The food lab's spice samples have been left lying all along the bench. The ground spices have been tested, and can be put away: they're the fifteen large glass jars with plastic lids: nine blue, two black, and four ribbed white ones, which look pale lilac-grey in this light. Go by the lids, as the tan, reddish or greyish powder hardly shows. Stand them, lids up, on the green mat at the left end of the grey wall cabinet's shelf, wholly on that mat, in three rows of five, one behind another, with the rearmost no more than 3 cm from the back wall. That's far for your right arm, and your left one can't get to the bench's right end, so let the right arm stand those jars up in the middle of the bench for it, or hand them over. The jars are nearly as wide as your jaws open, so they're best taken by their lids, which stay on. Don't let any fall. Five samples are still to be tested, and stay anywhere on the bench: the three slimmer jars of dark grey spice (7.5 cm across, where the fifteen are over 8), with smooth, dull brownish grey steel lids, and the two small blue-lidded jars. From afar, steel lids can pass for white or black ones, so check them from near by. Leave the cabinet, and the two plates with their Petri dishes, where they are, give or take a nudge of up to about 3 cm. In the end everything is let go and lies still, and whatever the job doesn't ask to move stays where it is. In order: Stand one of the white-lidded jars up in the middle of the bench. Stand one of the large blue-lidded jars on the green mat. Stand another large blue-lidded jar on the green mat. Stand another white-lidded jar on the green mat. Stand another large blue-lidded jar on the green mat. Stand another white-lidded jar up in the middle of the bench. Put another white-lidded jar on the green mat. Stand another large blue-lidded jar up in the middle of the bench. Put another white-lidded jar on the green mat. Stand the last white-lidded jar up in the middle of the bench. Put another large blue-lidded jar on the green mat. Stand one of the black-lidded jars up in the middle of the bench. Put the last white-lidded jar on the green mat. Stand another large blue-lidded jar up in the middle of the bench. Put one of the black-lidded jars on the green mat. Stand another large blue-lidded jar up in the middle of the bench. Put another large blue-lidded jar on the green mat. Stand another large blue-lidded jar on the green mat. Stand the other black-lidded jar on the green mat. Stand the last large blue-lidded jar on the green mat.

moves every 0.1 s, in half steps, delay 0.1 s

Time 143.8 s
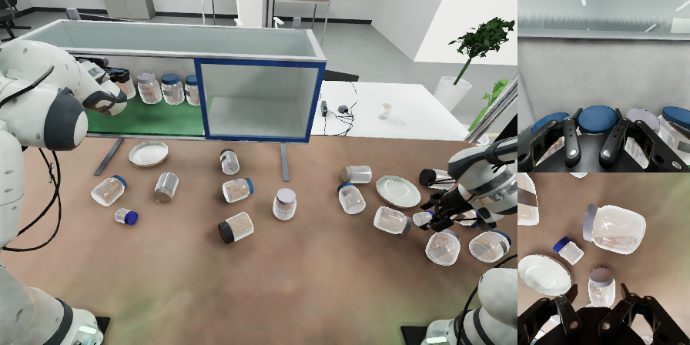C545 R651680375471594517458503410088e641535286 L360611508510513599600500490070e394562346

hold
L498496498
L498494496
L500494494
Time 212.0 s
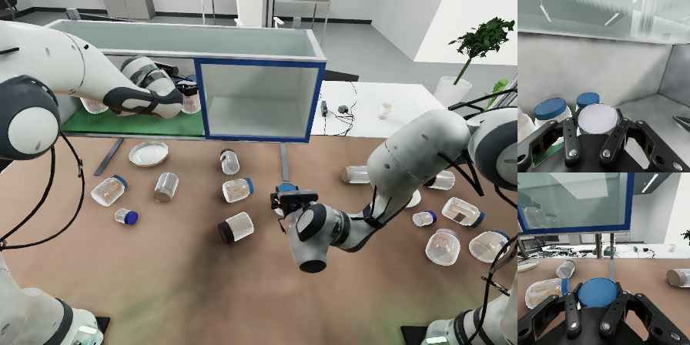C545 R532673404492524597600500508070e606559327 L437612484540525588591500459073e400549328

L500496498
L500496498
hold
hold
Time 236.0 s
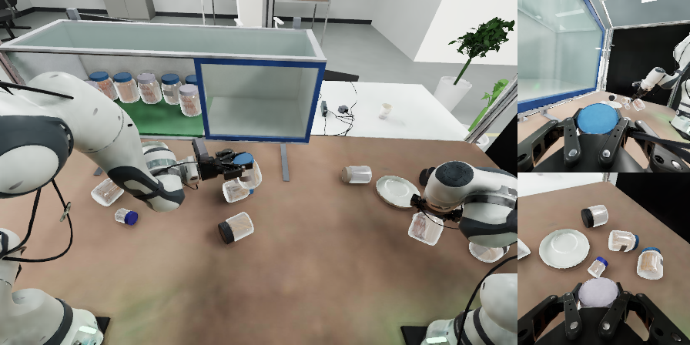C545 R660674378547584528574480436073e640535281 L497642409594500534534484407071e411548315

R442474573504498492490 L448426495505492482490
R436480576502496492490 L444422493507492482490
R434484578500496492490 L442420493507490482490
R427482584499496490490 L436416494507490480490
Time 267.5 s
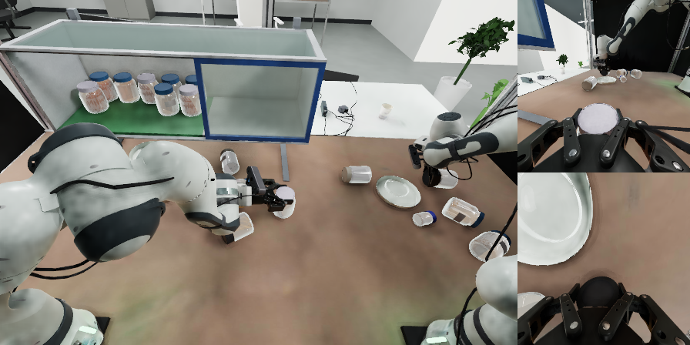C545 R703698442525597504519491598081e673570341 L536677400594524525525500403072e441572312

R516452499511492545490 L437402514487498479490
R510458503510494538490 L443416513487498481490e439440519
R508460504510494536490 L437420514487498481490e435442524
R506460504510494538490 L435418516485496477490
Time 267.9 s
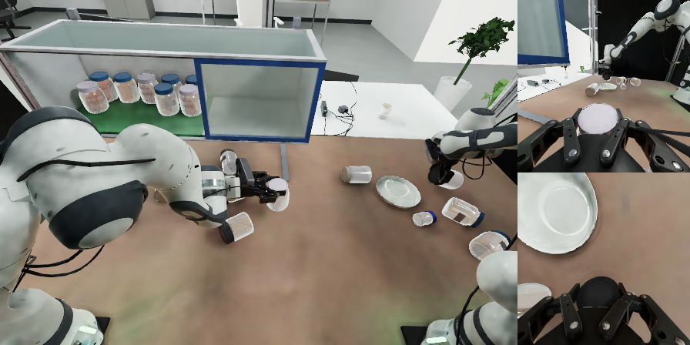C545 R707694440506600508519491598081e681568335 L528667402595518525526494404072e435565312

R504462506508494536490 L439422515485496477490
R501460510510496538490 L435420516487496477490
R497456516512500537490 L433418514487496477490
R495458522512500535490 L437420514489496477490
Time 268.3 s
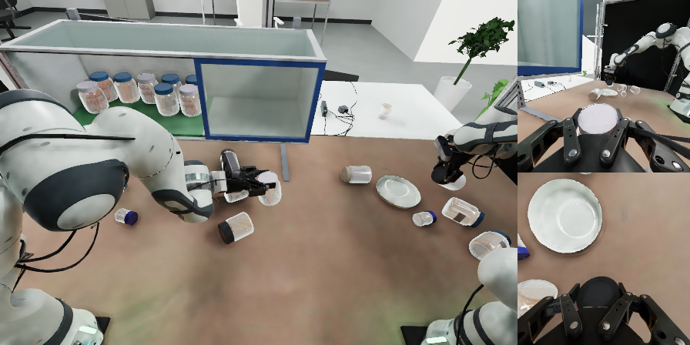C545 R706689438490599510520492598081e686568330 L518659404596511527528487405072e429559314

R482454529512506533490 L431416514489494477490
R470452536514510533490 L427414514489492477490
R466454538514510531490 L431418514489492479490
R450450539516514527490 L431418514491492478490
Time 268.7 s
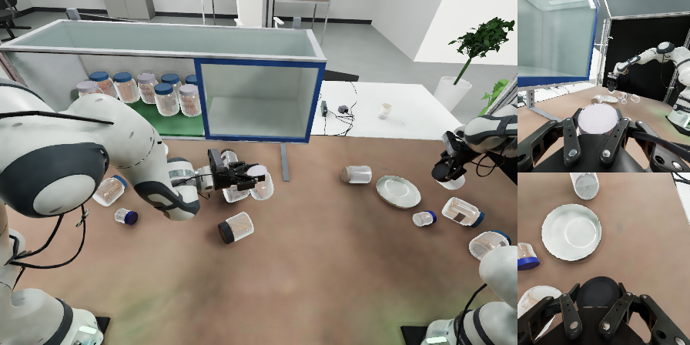C545 R702684439479597513525493596081e689567327 L508652405595504531531480407072e422554315

R438446537515520525490 L431418514493492478490
R428442536515524525490 L429418514493492476490e422458502
R422440532513530519490 L427418514493492476490e420458500
R421438528513532515490 L427416514493490478490
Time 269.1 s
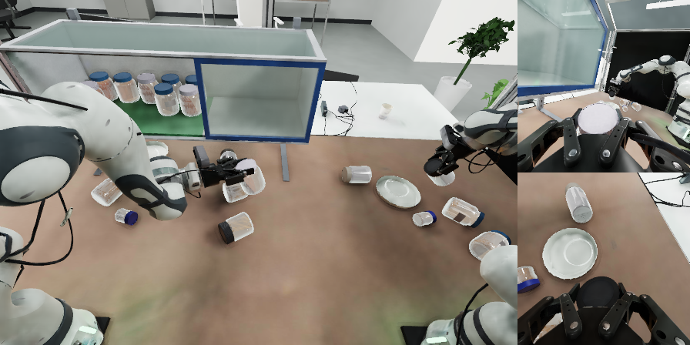C545 R691680443470593520535492593081e688565325 L498645406593497536534475409072e415549315

R421436524511534511490 L427414514495490478490
R447444517510526507490 L448426509495494482490
R449444515508526506490 L448426509497494482490
R445444517510528505490 L443426513497492482490
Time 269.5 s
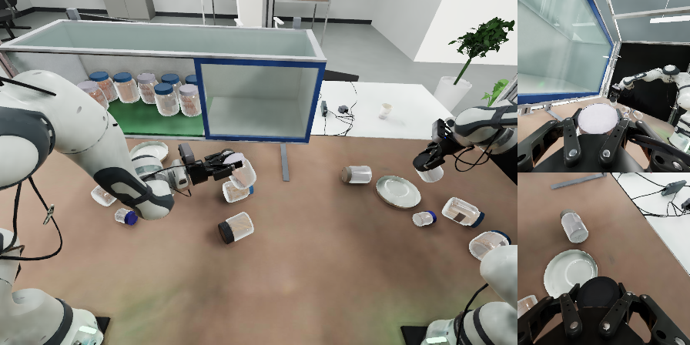C545 R679675445469592525546491588081e684560324 L489639406591492541537470412072e407545314

R433442524510532505490 L433422518499492482490
R449448521510526503490 L443430519499492484490
R445446519508526504490 L439426519499492484490
R441444519510528503490 L437424519501492484490
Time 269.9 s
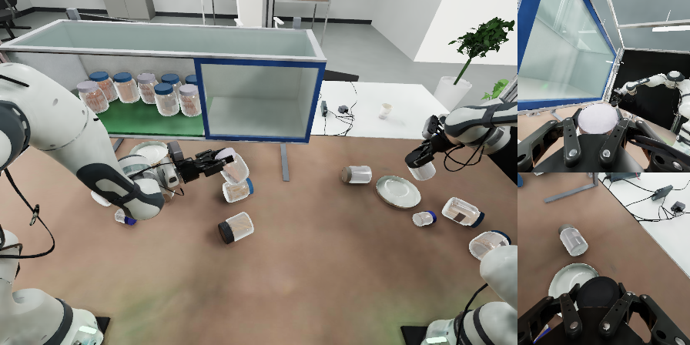C545 R668671445471591530556490582081e678556322 L481634407588488545540467414072e400542312

R433440522510532501490 L431418520501490484490
R449446521510526501490 L443426519501492486490
R445444517508526500490 L439424519503492486490
R443442517510528499490 L435424520503490488490
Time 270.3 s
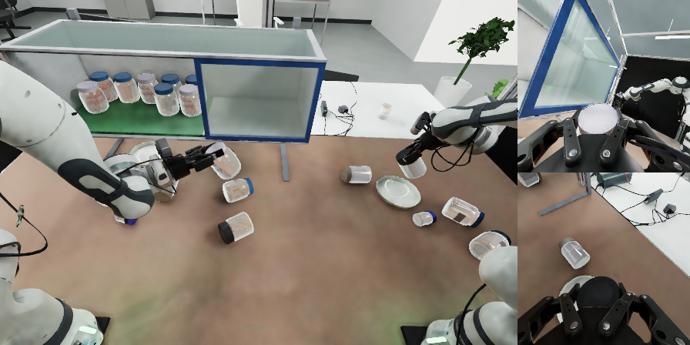C545 R657667446474590535565489576081e671552322 L473629408585484550542465416072e393540310

R435440518510530499490 L427422524505488488490
R451446517510524499490 L439430521506490492490
R449446515508524498490 L437428523506490494490
R447444515508526496490 L433426526506488496490
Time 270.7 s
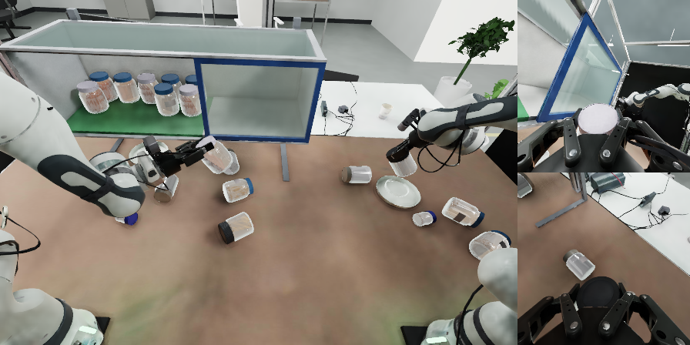C545 R645664446479590538572488568081e663548321 L465623410582480554545463419072e386538308

R437442516508530496490 L425422528508486496490
R453446517508524496490 L437428525508490496490
R449446513510522493490 L433428526508488498490
R449446511510522493490 L429428528510488499490
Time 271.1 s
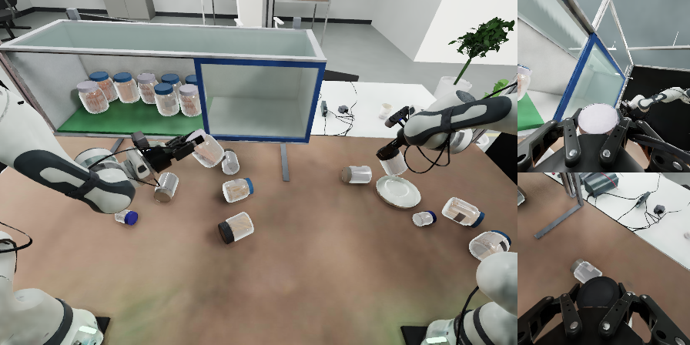C545 R634661445484590540579488559081e654545319 L457618412579479558548463421072e378537304

R439446511510524491490 L422424530510486501490
R453452513510518493490 L435430528510488501490
R447450511510518495490 L430428530510486501490e437498447
R442452509512518497490 L426428532510486503490e441500445
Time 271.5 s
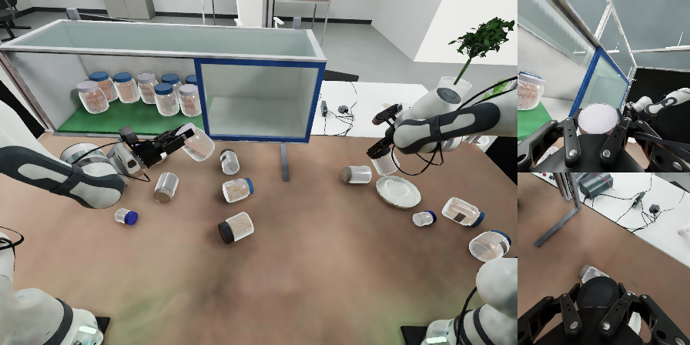C545 R623658443491590542584485552081e647543317 L449614414575479562553464423072e370537300

R434452506512522497490 L420426536510484505490
R422452500514520499490 L414426543510482507490
R416452499514520499490 L412426547511482509490
R416452497514518499490 L415426549511480511490
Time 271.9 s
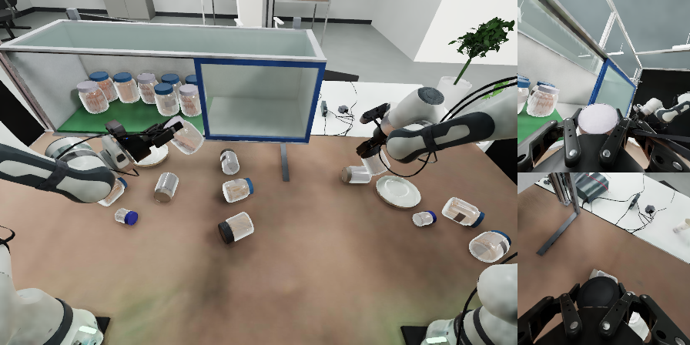C545 R611656441497589545589482542081e642542315 L438610418571480568560467427072e364537295

R446458503512514499490 L436434542509486510490
R448460501512512501490 L437436550509486510490
R448462497514512501490 L435440558507484514490
R433464492516514501490 L426442568507480516490
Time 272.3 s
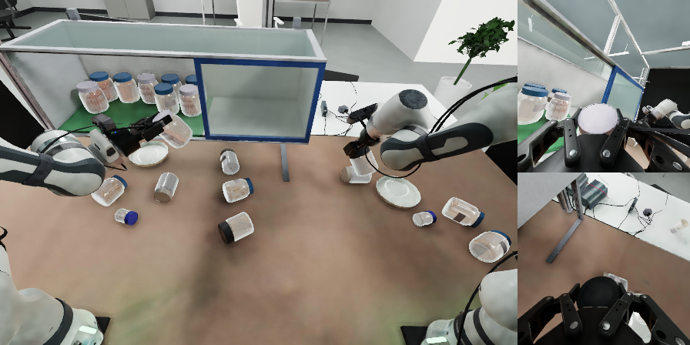C545 R601654438499587548592481535081e639541313 L430607422567482572566470432072e360537291

R448466497514510501490 L439444557507484514490e509498477
R444466493514510501490 L437444562507484514490e515496481
R442466493516510501490 L434448568505480516490
R433466490520510501490 L426454580501478518490
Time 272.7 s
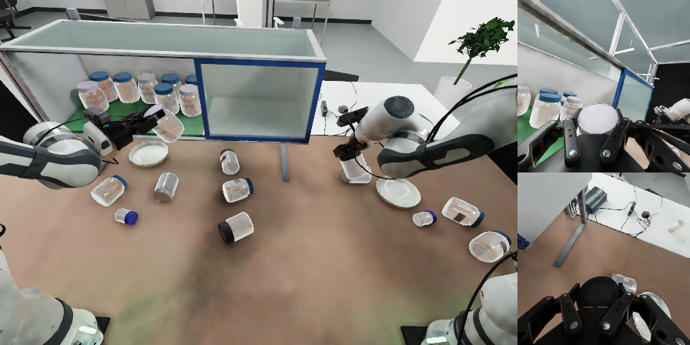C545 R589654433501584554594480529081e636541312 L422606428562487577574475437072e361537289

R421468482522510503490 L421456590499474518490
R417470481522510505490 L421460596499472520490
R419470480522508505490 L425464598499472520490
R421474482524506507490 L430472602497472520490
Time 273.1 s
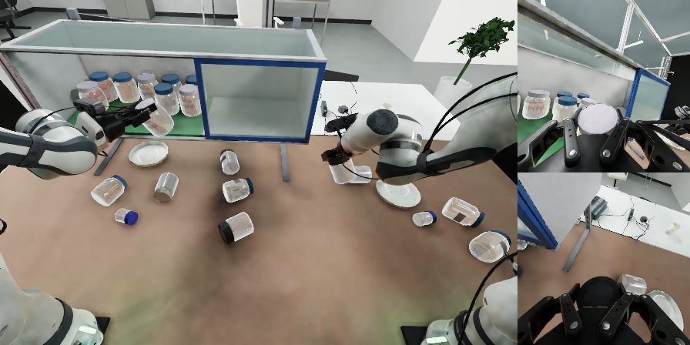C545 R578654427502580560595480524081e633541311 L413605435555494583581480445072e362537289

R421476482527506509490 L432480608493472520490
R423480484527506511490 L436484608493472520490e565492553
R421486480527504513490 L436484612493470520490e569494560
R415490481527502513490 L436488614491470521490
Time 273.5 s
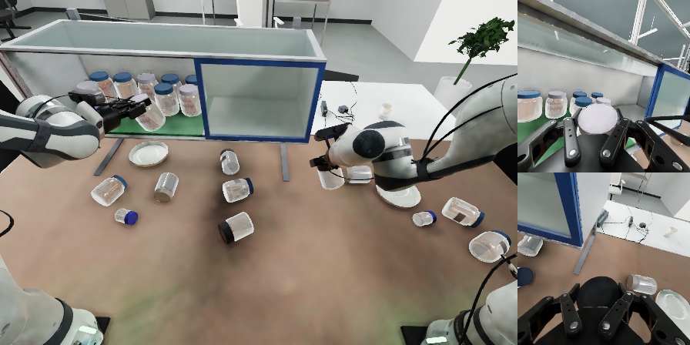C545 R565655420500572570597482518080e630541309 L404606445545504589589485456072e367536293

R415496481527502515490 L438490612491472521490
R411504481529500516490 L438490614491472519490
R407512479529498518490 L440488613491472519490
R405520479529498518490 L440488613491472517490
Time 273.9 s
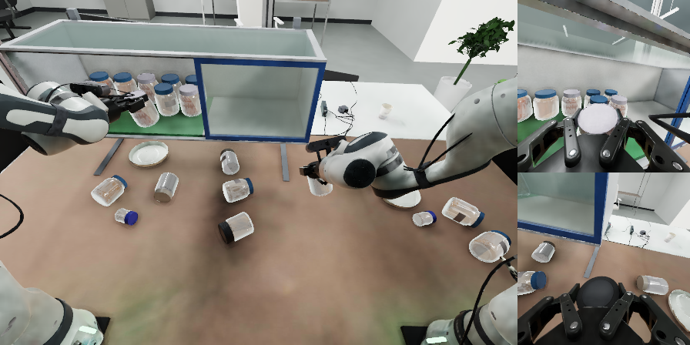C545 R556657414496562578598486516080e627541309 L398608454535512593594490466072e372536299

R425514492521498513490 L455482593495478512490
R425518492521498515490 L459484592495480512490
R423522492523498517490 L457486593495480512490
R417530485527500519490 L451486599493478512490
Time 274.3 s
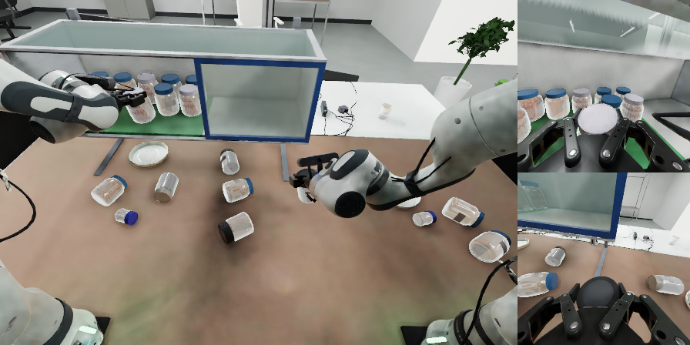C545 R548661409491552585598491516080e623543312 L393611463527518595596494474072e378538307

R427526488521500515490 L461482586497480510490
R429534490519498513490 L465484590496482508490
R438534497517498513490e452536541 L469486586496484506490
R444534503515500511490e454538541 L469486584496484506490
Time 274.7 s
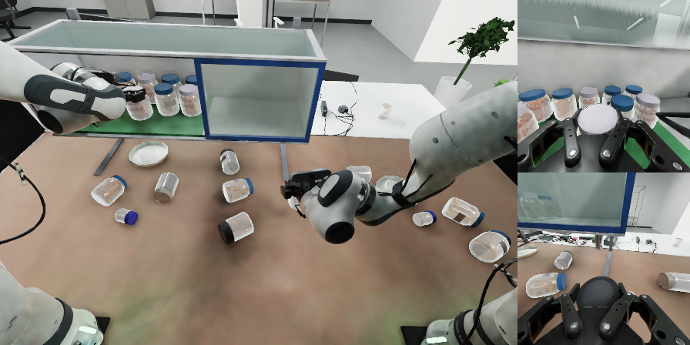C545 R540667404488543589599496516080e617547316 L389612471520523595598498480072e382540314

R448532503513500509490 L470484580498484504490
R455520511510500507490 L476482569498486500490
R461518516508500508490 L481482563500490500490
R465516522506500506490 L483480557500490498490
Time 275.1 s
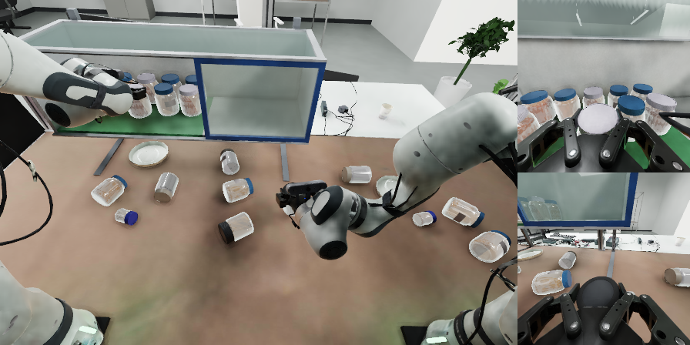C545 R537672401486539591599498516080e613550319 L387613476516525595599501483072e386542319

R469516524506500504490 L485480553502492498490e534522538
R469516524506500504490 L485480551502492498490e536522536
R469516522506500504490 L487478551502492498490
R469518522504500504490 L495476550
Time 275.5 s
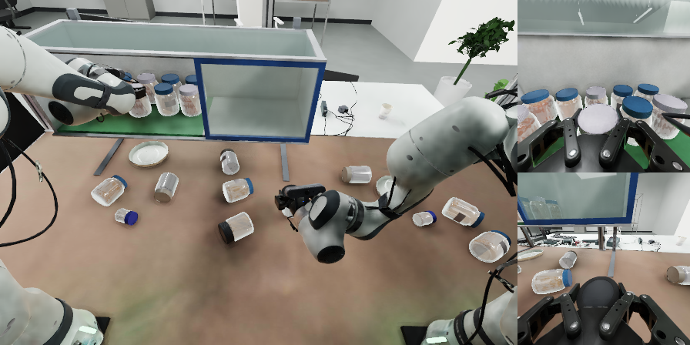C545 R536674401486538592599499516080e611552321 L385615479514526596599500486072e388543322

R469518520504500504490e486532539 L499476550
R471512522e490528535 L497474546
R473506522 L496474540
R475502521 L494472536
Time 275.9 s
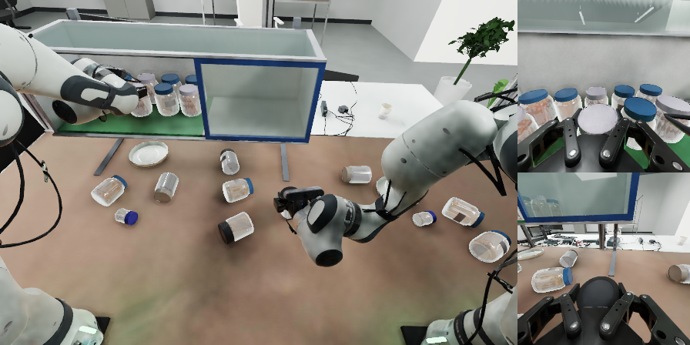C545 R535677401486537592599498516080e610554323 L386615481513526596599500486072e390544323

R475498523 L494472532
R477496523 L494470532
R477498523 L494470532
R481500519 L496474528
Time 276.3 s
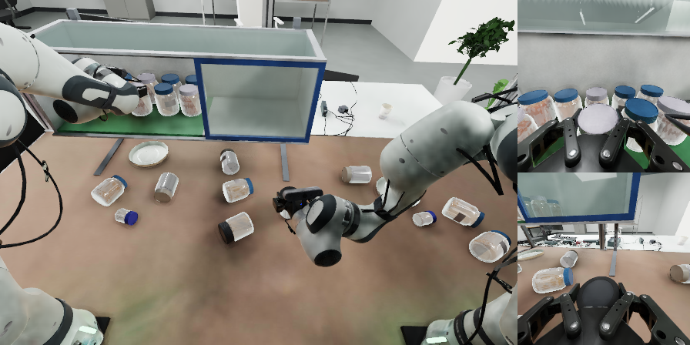C545 R533676403485536592599500516080e610555324 L385614483513525596599499487072e391545325

R487504513 L499480524
R492506506 L501486516
R498504500 L500492508
R500500498
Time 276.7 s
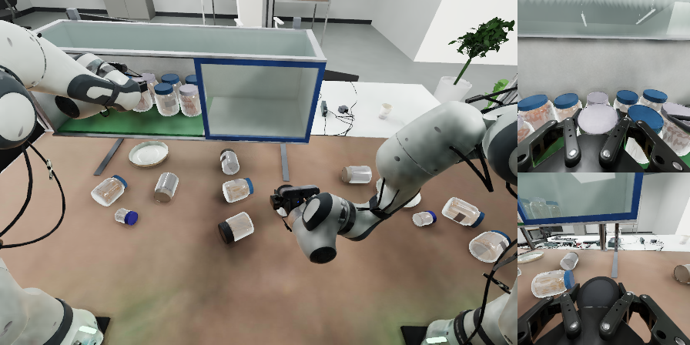C545 R532677404486536592599501515080e610556326 L385612486512525596599500488072e392546326

R502496498 L498498496
R502494498 L498500494
R502494498 L498500494
R502494498 L500500494
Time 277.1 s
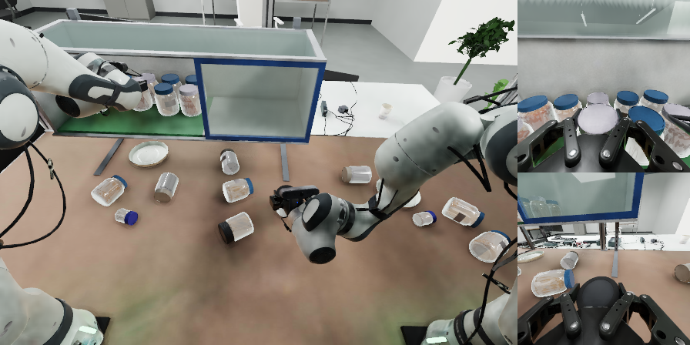C545 R532677404486536592599501515080e610556327 L385612486512525596599500488072e392546326

R502494500 L500500494
R502494500 L502500494
R504494500 L502500494
R502494500 L502500494
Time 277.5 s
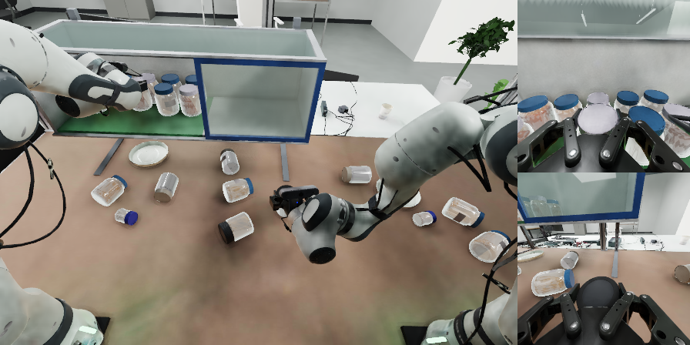C545 R532677404486536592599500516080e610556326 L385612486512525596599500488072e392546326

R502494500 L502500494
R502494500 L502500494
R502494500 L502498496
R502494498 L502496496
R504496498 L502494496
R504498498 L502494496
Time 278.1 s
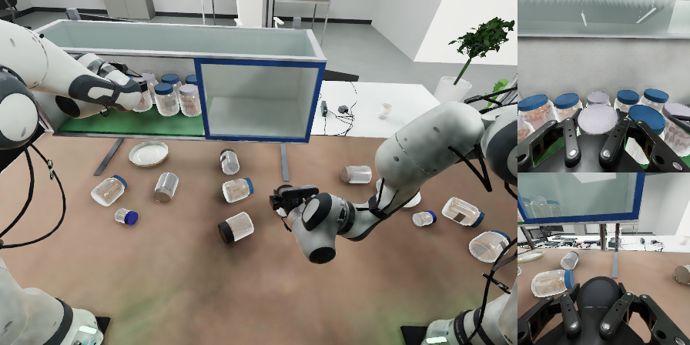C545 R532676404485535592599500516080e610556326 L385612486512525596599500488072e392546326

R504500496 L502496496
R504502496 L502496498
R504502496
R504502496
